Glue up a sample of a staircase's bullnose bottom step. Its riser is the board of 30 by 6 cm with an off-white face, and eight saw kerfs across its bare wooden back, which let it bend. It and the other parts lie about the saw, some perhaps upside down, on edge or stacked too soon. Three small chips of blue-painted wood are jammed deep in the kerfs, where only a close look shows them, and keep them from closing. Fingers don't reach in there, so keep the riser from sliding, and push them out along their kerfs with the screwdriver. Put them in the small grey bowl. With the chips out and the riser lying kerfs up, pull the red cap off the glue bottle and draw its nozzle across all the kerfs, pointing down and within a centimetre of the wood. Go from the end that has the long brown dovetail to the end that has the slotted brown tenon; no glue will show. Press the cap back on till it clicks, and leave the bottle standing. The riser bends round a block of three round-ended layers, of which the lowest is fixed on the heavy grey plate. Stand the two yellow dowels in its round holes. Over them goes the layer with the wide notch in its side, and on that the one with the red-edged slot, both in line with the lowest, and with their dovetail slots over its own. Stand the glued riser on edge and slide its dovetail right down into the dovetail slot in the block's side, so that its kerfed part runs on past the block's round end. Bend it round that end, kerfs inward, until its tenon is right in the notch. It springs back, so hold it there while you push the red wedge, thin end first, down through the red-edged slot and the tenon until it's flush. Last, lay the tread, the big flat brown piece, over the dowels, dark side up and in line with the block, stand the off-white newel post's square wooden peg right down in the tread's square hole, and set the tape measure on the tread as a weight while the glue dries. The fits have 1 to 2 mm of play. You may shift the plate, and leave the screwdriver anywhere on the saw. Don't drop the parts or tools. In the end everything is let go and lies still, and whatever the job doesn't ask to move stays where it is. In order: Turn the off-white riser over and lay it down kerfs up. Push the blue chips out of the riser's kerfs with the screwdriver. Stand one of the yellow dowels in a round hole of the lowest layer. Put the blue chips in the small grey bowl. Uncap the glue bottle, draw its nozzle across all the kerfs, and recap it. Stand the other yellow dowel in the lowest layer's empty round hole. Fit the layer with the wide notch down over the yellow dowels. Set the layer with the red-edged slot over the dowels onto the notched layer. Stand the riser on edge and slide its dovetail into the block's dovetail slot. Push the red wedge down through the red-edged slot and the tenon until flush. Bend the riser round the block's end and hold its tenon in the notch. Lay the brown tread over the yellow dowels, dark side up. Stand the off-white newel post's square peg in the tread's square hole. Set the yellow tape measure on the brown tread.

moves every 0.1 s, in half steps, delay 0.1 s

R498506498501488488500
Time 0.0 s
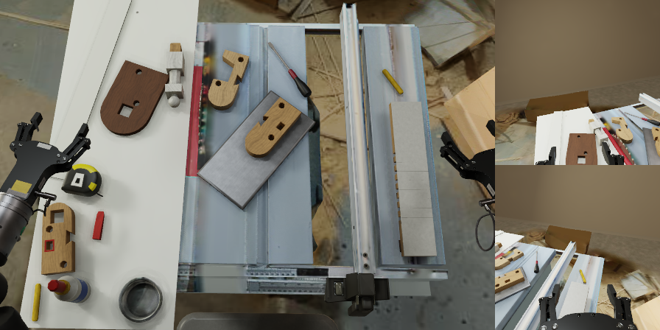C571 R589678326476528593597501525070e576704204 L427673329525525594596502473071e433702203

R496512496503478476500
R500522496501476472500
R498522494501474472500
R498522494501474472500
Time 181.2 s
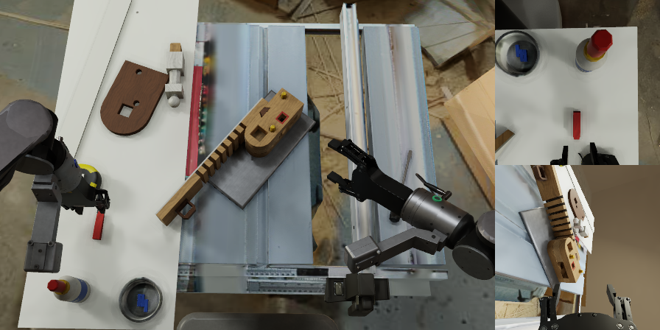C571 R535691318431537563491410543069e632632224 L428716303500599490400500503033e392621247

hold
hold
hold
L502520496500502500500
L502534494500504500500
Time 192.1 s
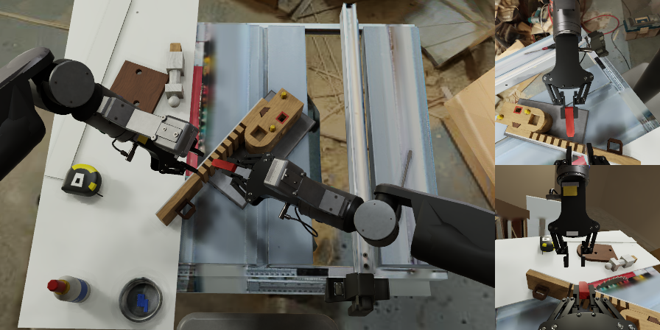C571 R492694318416532545543487589013e614643255 L477696318557581489458518411022e402615258

R519492527489506484490 L445536482511498516500
R519496525485506483490 L443536481511498516500
R519494529487508485490 L445534480511500514500e462524462
R521494531487508483490 L457546484508500510500e469536471
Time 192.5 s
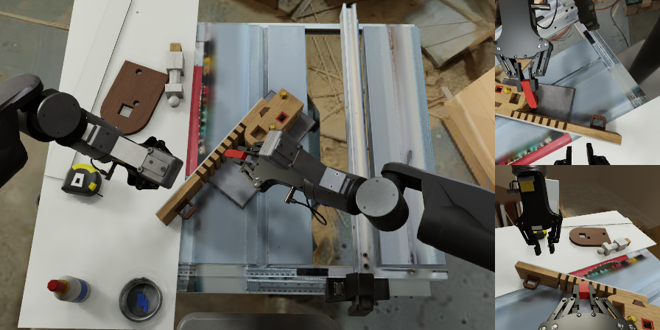C571 R496695323424547545546491588013e614638256 L465703315546588497456520412022e397615252

R526498535483508479490 L471560485504498506500
R515492529489506484490 L483550487
R517492531489506484490e485490515 L494552490
R526500535483508477490e477488521 L500566496e503534512
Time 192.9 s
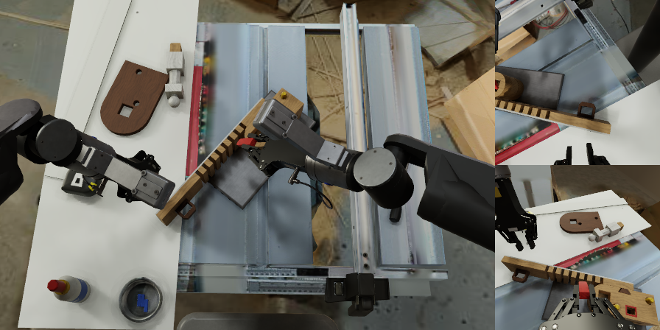C571 R501695328433561542550495587013e611633259 L460713313543590501456522413022e393621249

R515494529489506486490 L500552492e500532508
R513492527489506486490 L502522494
R527504533481510477490
R528496545481510475490
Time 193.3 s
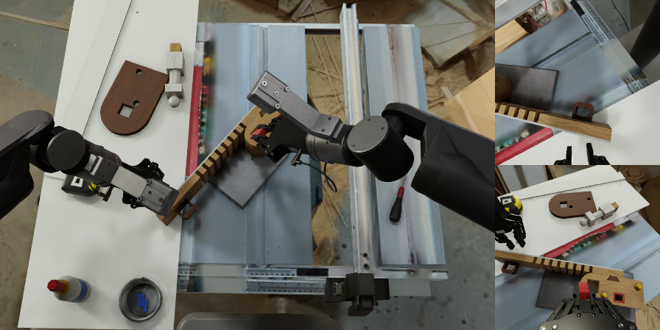C571 R506696333445575537554498584013e607630263 L460720313543590500456521413022e393625250

R528494545481510475490
R528496541483510477490
R522498535487508481490
R517500527489506482490
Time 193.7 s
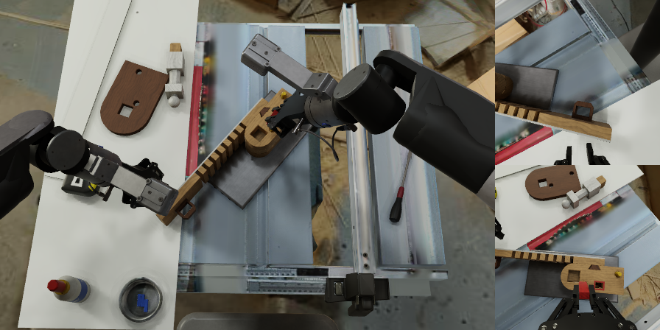C571 R512696341461588529559500580013e597625269 L460720313543590500456521413022e393625250

R511500516494504490490
R509500514496504492490
R513504511492504490490e468472509
R509502514494502492490e464466508
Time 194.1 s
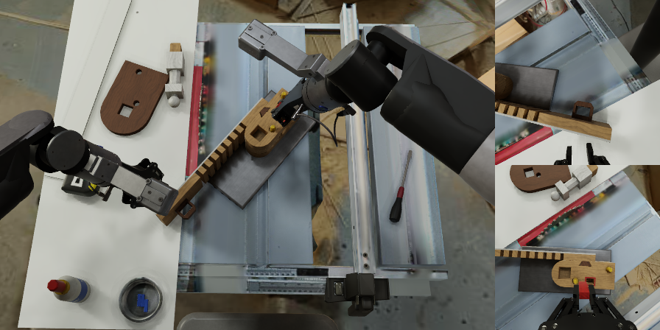C571 R514696344469592524562500579013e590622272 L460720313543590500456521413022e393625250

R513498517498502490490
R513500513496504492490 Le496508494
R511500512494504492490 Le496508494
R511502512496504492490e466476506
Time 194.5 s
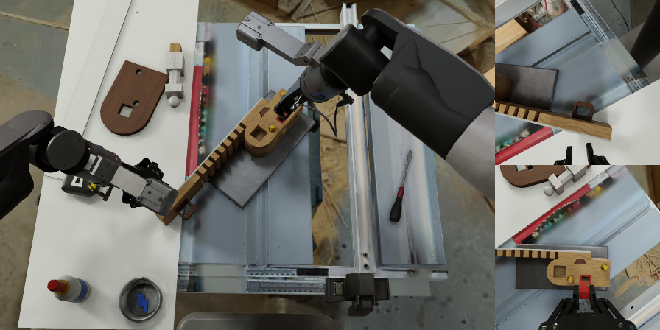C571 R516696346474594521563500577013e584617273 L460720313543590500456521413022e393625250

R504500508e476478501
R506498506
R502500502
hold
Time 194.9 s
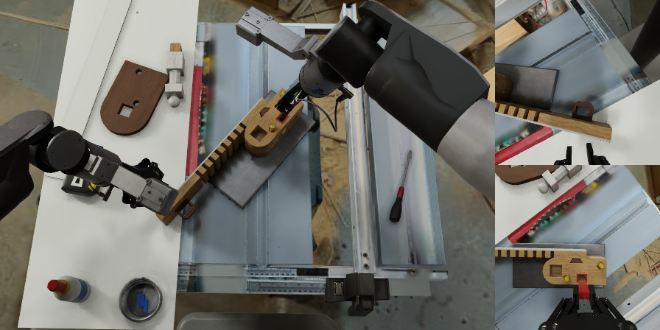C571 R517696347477595520564500576013e581615274 L460720313543590500456521413022e393626250

hold
L512500489502500502478
L525500479502500502478
L541496468504502496489
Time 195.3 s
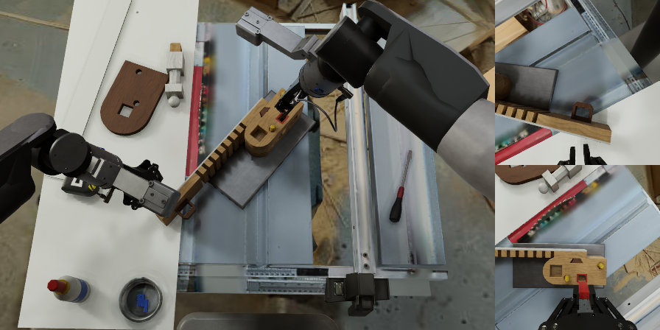C571 R517696347477595520564500576013e581615274 L461721311542591501456521413006e393626249

L547496466506502494500
L550498460508502492500
L554498456510502490500
L556500457512500489500
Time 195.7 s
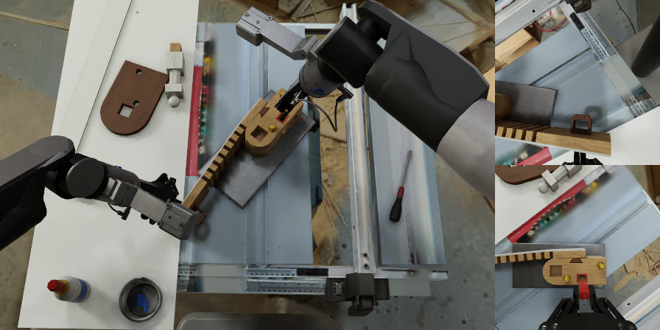C571 R517696348477595520564499576013e581615274 L470720305546589506457528414000e391626247

L560500459512500491500
L565500467512502491500
L567500475514502491500
L567500483514502493500
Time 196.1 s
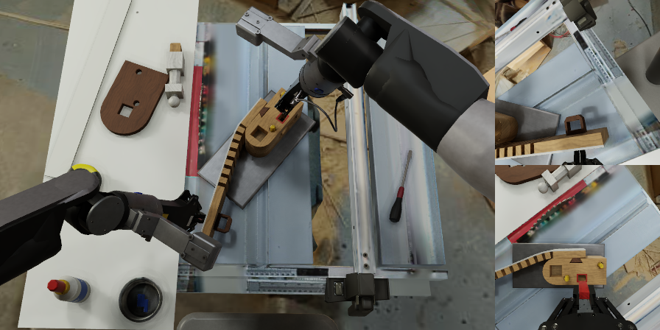C571 R517696348477595520564499576013e581615274 L482720300551585515460539417000e390628245

L571500485516502493500
L572500493518502493500
L572500495516500495500
L570500501516500497500
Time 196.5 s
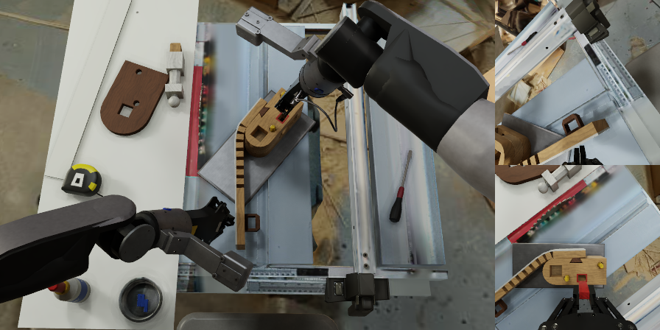C571 R517696348477595520564499576013e581615274 L495720300554580527463551423000e394630251

L572500501518500495500
L568500509520500497500
L567500513520500499500
L567498521520500501500
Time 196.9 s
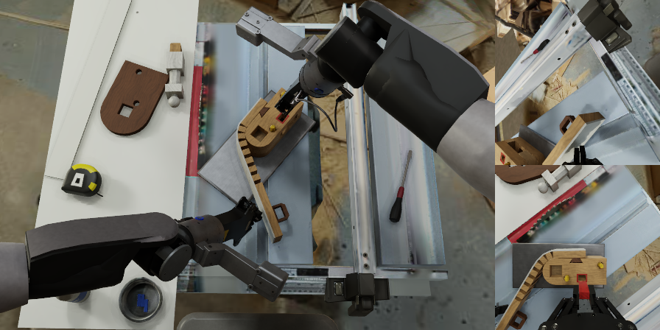C571 R517696348477595520564499576013e581615274 L508720303554574539465562430000e401634260

L563500527520498501500
L561500531522498501500
L559500531522496503500
L554500538522496505500
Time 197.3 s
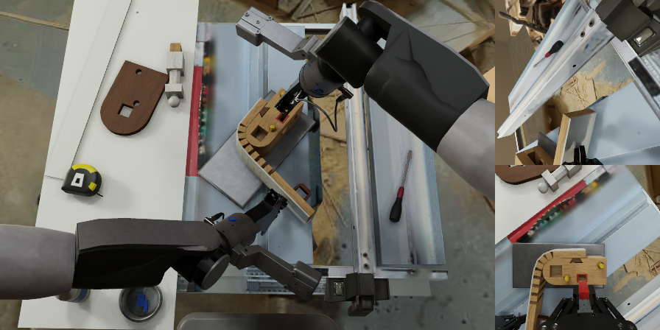C571 R517696348477595520564499576013e581615274 L519720310552568552466572440000e412639268

L548500544522496507500
L536500554524494509500
L533498559525494511500
L520498533514496507500
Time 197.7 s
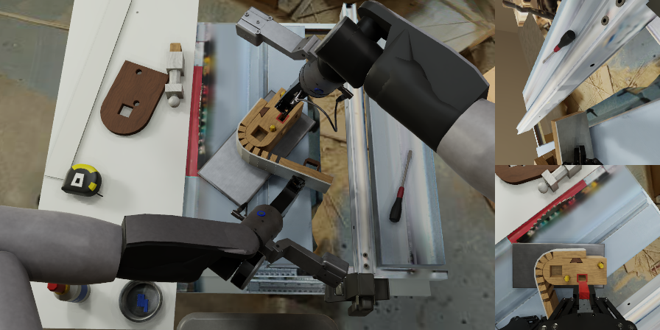C571 R517696348477595520564499576013e581615274 L527720320545561565463579451000e424643274

L511496532514496507500
L506498540516494509500
L506498540516494509500
L505500522510498506500
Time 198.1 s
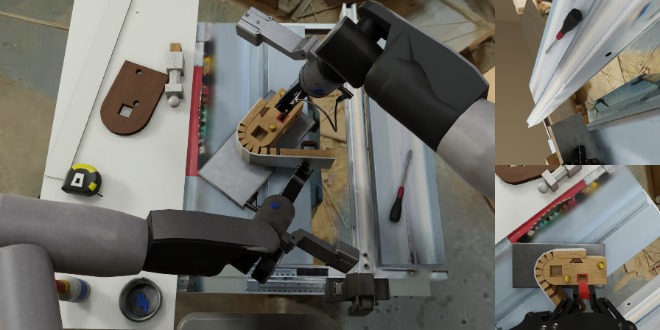C571 R517696348477595520564499576013e581615274 L529719327539556573460582458000e432645277

L501500518508498506500
L497500522508496506500
L497498522508496506500
L497498518508496506500
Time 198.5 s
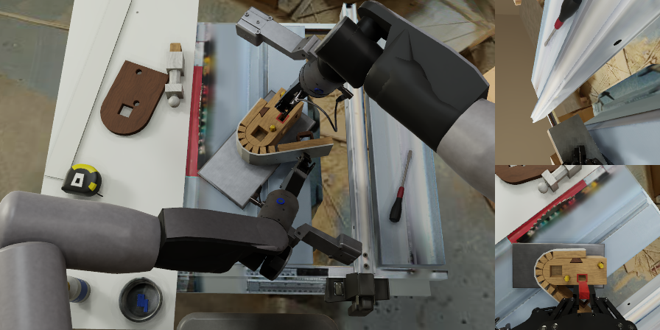C571 R517696348477595520564499576013e581615274 L529719332535553577458582462000e435645278

L497498514508498506500
L499500514506498506500
L499500516506498506500
L497498516506498504500
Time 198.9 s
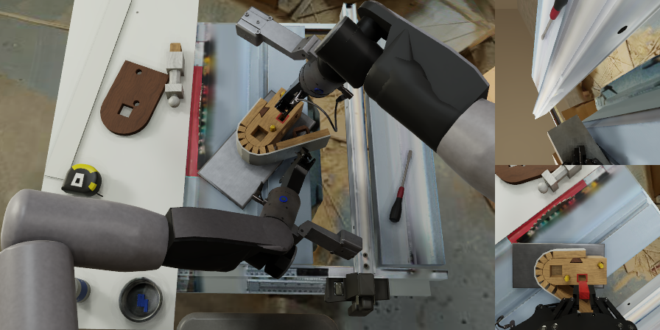C571 R517696348477595520564499576013e581615274 L528719334531551580455582465000e438645279

L496496510
L498496504e508492504
Le508492504
L500498504
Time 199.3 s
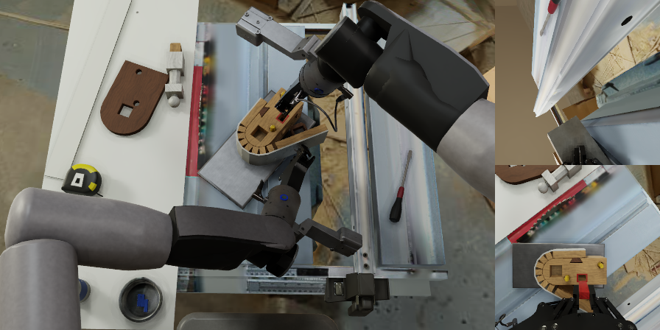C571 R517696348477595520564499576013e581615274 L528719335530550581455582466000e439645279

L500498504
L500498502
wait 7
R500506502 L499498512502498502500
R502512502498498500490 L497498522504498504500
R502512500 L495498520
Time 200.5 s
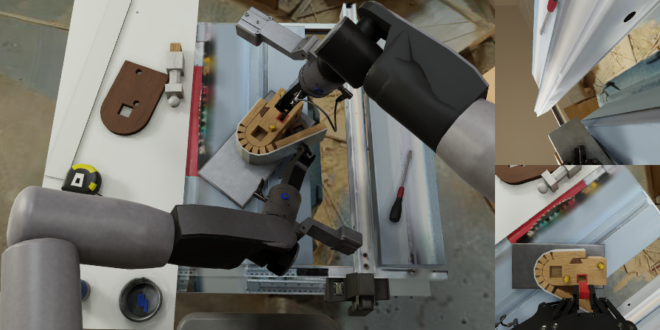C571 R517697348477595520564500577013e581615274 L528719337529549582454582467000e440644279

R502512500 L495500516
R500512500e486486501 L495500514500498502500
R500512500e482482499 L491500514
R506508504502500496490 L491500514
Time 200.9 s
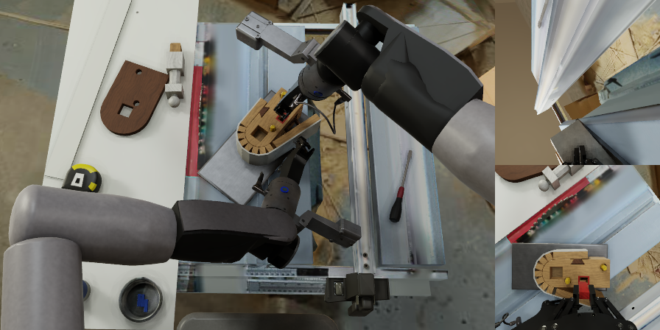C571 R517700347476595518564501577013e579615274 L527719340528549583453582467000e441644279

R504508504 L491500516
R500510502500500498490 L489500517
R500508500 L490500510
L492502506
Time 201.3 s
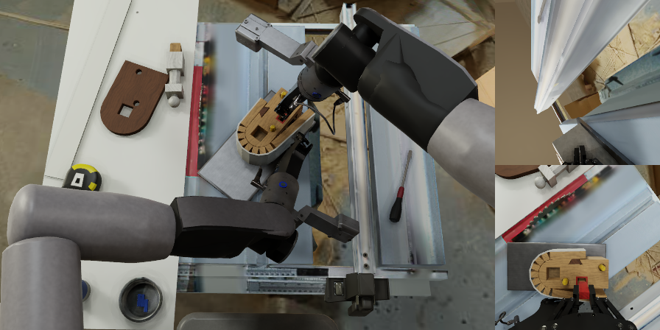C571 R517702348478596519564500577013e578614274 L527719342528549583453582467000e441643279

L494502504
L494502504
L496502502
L496502502
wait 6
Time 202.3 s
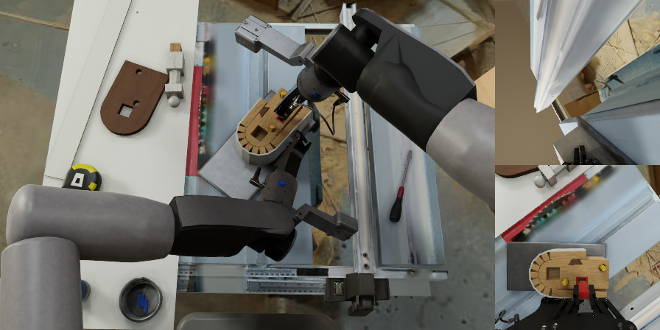C571 R517702348478596519564499577013e578614275 L526719343528549583453582467000e441643279

hold
R500506500 L496500502
R500514500 L492500504
R500520500 L494500504
R500520500 L496500502
R500518500
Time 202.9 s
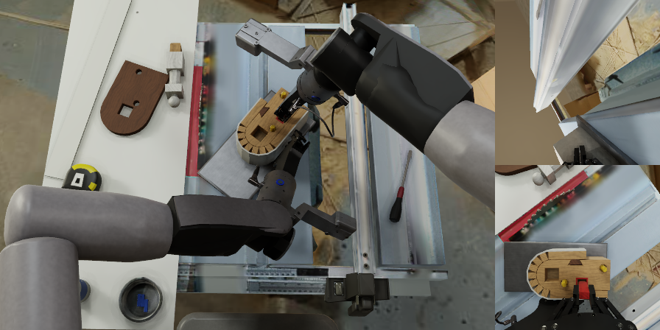C571 R517705348478596519564499577013e577615275 L525719343528549583453582467000e440643279

R500518500e490500502
R500518500e490500502
R500514502
R498510502
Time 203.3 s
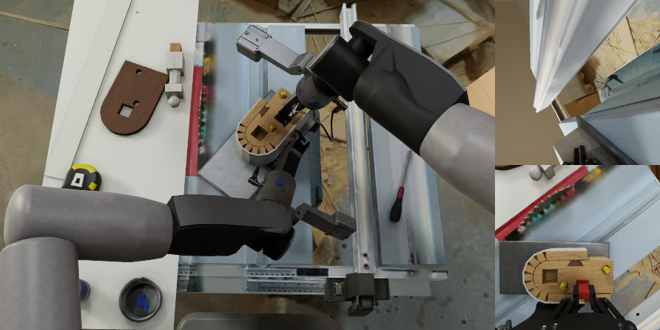C571 R518708348478596519564499577013e577616275 L525719343528549583453582467000e440643279

R500512500
R500512500
R500512500
R500506500
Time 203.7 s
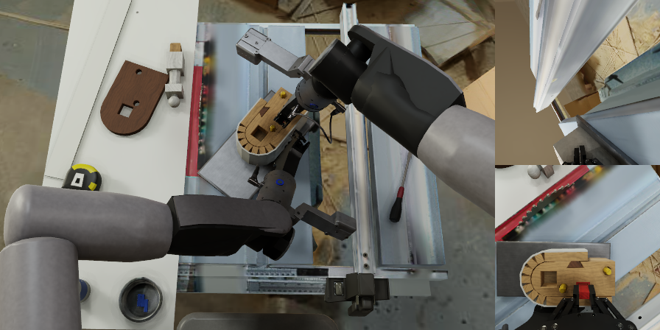C571 R517711348478596519564499577013e576617276 L525719343528549583453582467000e440643279

hold
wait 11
R500500500498500500514
R500500500498500500509
R500500500500500500507
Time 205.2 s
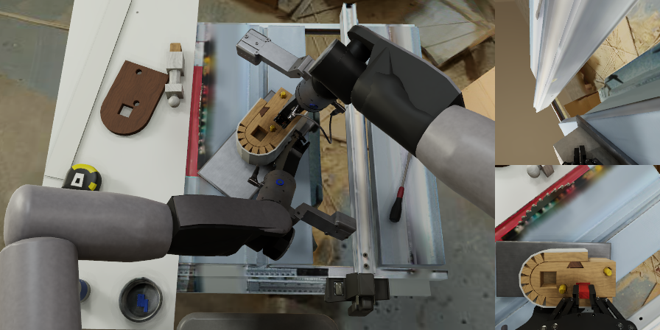C571 R518711348478596518564500577018e576617276 L525719343528549583453582467000e440643279

hold
hold
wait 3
R496490502
R494480504
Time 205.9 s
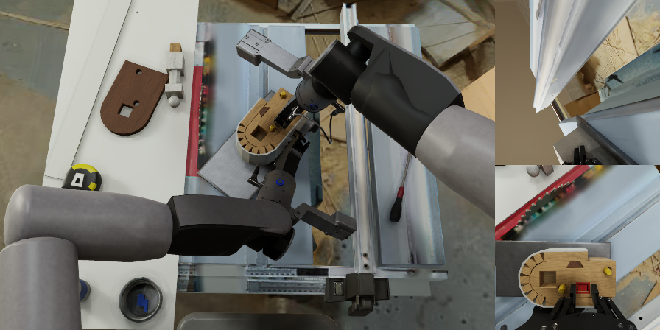C571 R518711348478596518564500577022e576617276 L525719343528549583453582467000e440643279

R494472506
R494472506
R496482504
R496492502
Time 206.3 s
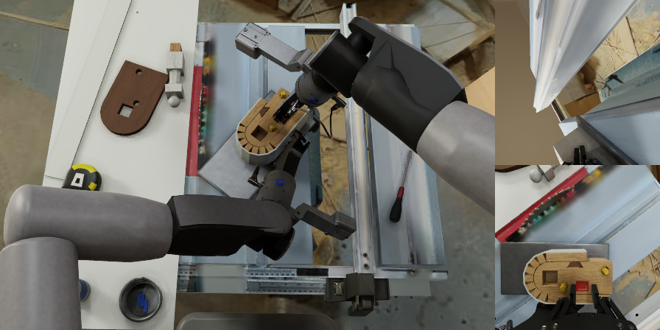C571 R517707348478596518564500577022e576616275 L525719343528549583453582467000e440643279

R498498502
R498498500
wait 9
R508474498502500502500 L504490490
R518446493504498504500 L509482476
R542452488508498510500 L509460472
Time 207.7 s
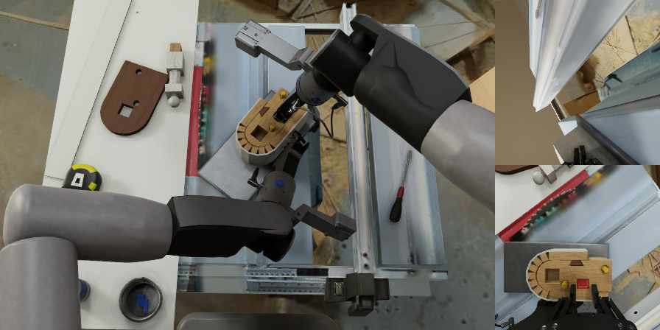C571 R518704348477596519564500577022e578614274 L525718342527549583453582467000e440642279

R559472477511498514500 L507442470
R559490475507498512500 L507442476
R559490475507498512500 L499444480500500494500
R563490473509498514500 L487442481496496492500
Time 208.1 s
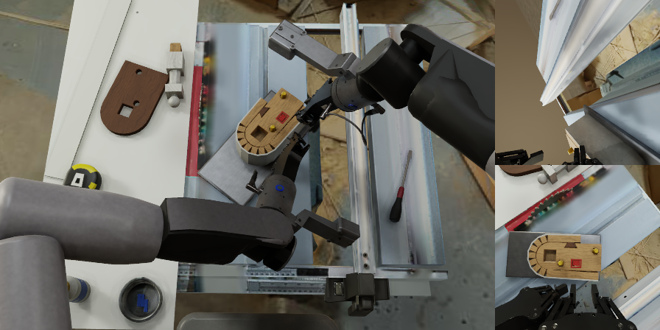C571 R527698344469592524562500579022e593610267 L523709338526549583453582466000e437636279

R559492477509498512500e580516452 L489448482496496494500
R559492475509498512500e578524448 L482466495494490490500
R559490469509498516500 L468484501489484484500
R555492474507500512500 L468492503489484486500e474500491
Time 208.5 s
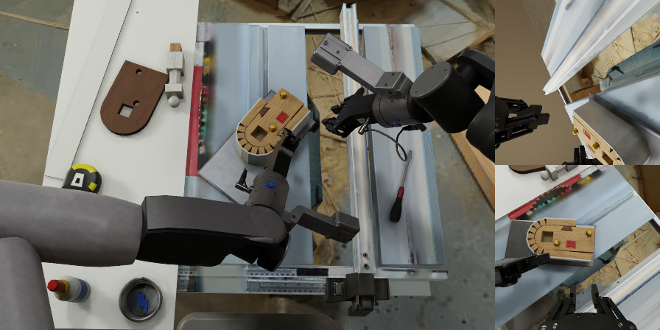C571 R539696339460587530560500580022e609612257 L517701337522551583461582459000e431633278

R557490475507498512500 L470496503489484486500e478498491
R561488473509496514500 L466488508489484484500
R559492477509500512500e553534438 L470490507489484486500
R557492475509500514500e549540436 L470494505489484486500
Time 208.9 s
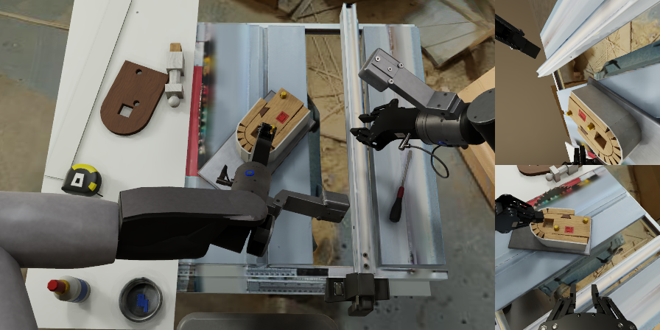C571 R550693334453581534558500582022e620616245 L508700339515557581475582448000e424634275

R559490471509498516500 L466494506487482485500
R557494477507500512500 L468494505489484486500
R530498489502500506500 L466492508489482484500e475496487
R508502496 L454494510485478481500e471492485
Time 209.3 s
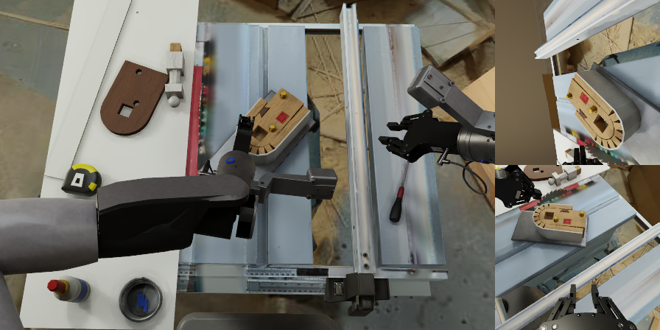C571 R560691330445575538557500582022e628621234 L499700341509562578490578438000e418636272

L447484518487476481500
L445484520485474481500
L445492516483472481500
L445494518485472481500
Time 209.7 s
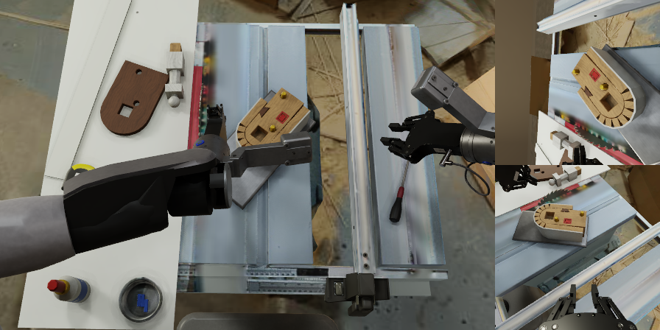C571 R561691329445575538557500582022e628622233 L486699344504571571512570430000e411635268

L445502516485474479500e477488483
L445508516485474479500e479480485
L439506523487472483500
L443512521485472483500
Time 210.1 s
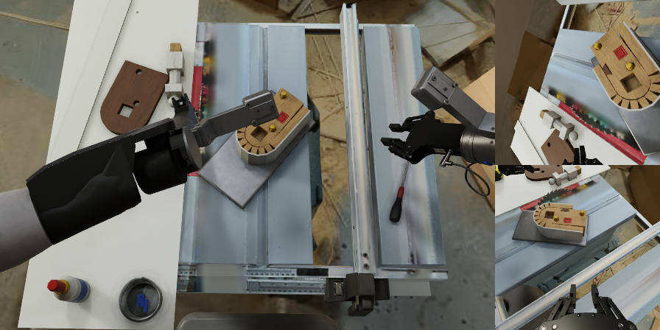C571 R561692329445575538557500582022e628622233 L473701347500579562537557427000e406634265

L445518518485472481500
L445520518485474481500e490484492
Re502510496 L443520519485474481500e494476494
Re502510496 L437512525487472485500
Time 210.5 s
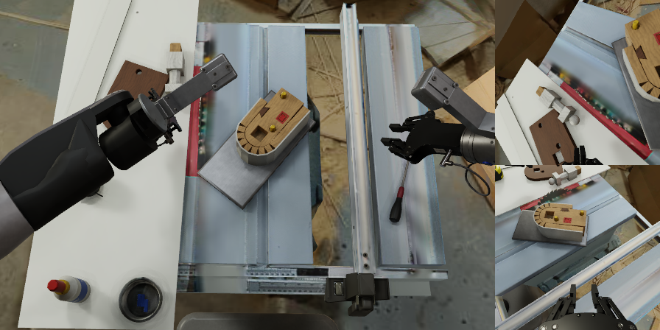C571 R561692329445575537557500582022e628622233 L461705349500586551558541430000e403634262

L441514523485472483500
L445518520485472481500
L441520521485472483500e504486504
L443522519485474483500e508480508
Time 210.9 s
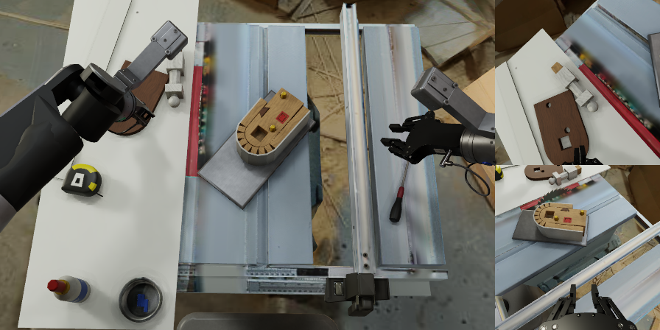C571 R561692329445575537557500582022e628623233 L448709353502592540576525440000e402633261

L445514522487476485500
L457510520489478486500
L469510515492484490500
L488508509496492494500
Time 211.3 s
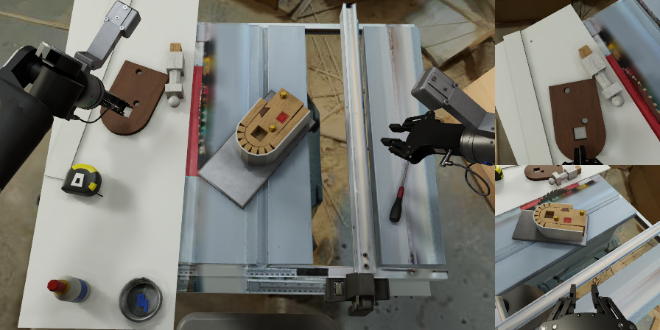C571 R561692329445575537557500582022e628623233 L436712356506595532588511453000e404630262

L490508506496494496500e512484509
L492510506496494494500e515482511
L484502511498494496500
L490502510498494496500
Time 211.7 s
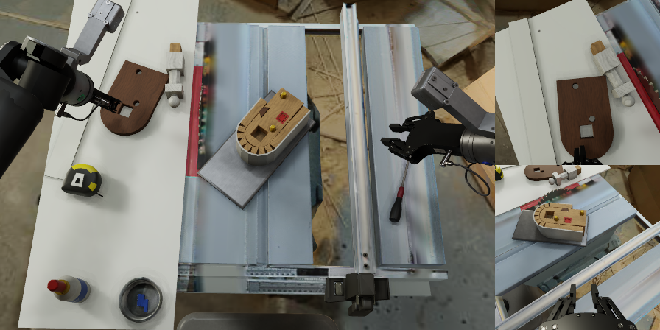C571 R561692329445575537557500582022e628623233 L432714357508596528591505458000e405629264

L496502508498496496500
L498506506496496496500
L496508504496496496500e515488511
L496506504498496498500e514486509
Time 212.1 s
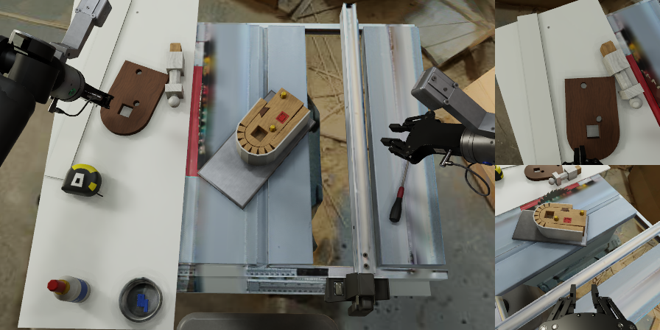C571 R561692329445575537557500582022e628623233 L429715358510596526593501463000e407629265

L496500506
L504498508
L510498506
L510498506
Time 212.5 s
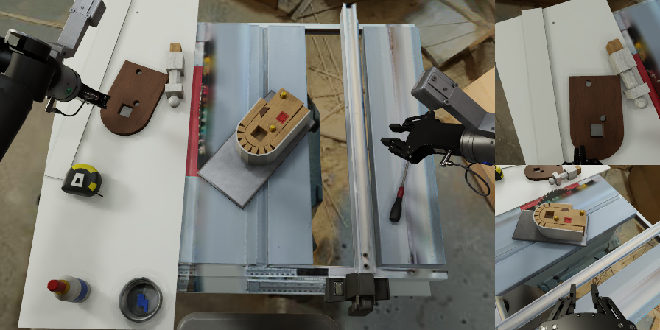C571 R561692329445575537557500582022e628623233 L427716358509596525594500465000e408627266

L510498504
L510498504
L510498504
L510500504
L510500504
L510500504
L508500504
L508500502
L506500502
L508500502
L508500502
L508500502
L508500502
L508500502
L506500502
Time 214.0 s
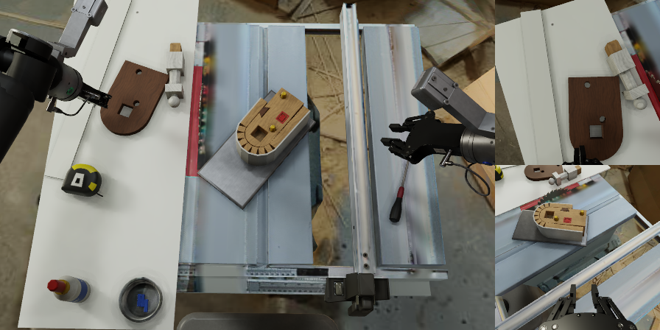C571 R561692329445575537557500582022e628623233 L428716358509596526593501464000e408627266

hold
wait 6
L500500500500500498540
L500500500500500498540
L496500500500500500540
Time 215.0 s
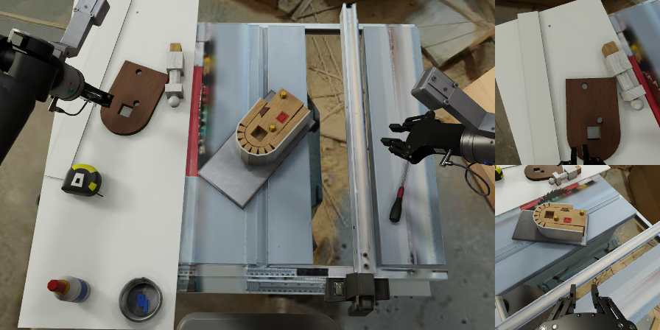C571 R561692329445575537557500582022e628623233 L429715358510596526593500464018e408627266

L496500500500500500523
L496500500500498500510
L496500500
hold
